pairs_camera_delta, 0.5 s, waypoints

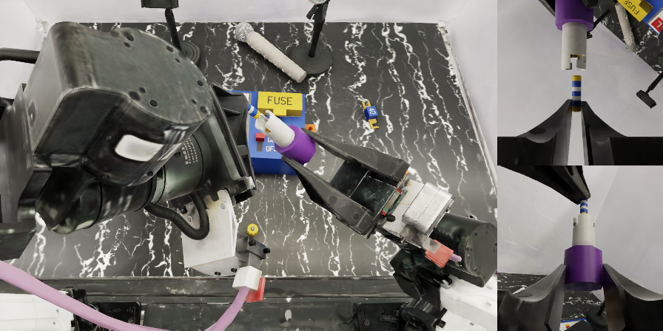R 65 -18 404, -77 -52 -38, 56 -83 -2, 36. L -13 -57 346, 57 -18 80, -73 33 60, 8. Camera 717, 0 -42 -91

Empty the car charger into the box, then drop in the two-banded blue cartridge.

R: grip=-36 | L: position x=+4 y=+0 z=-1 rotation rx=-4.1 ry=+0.8 rz=-0.4 grip=-8
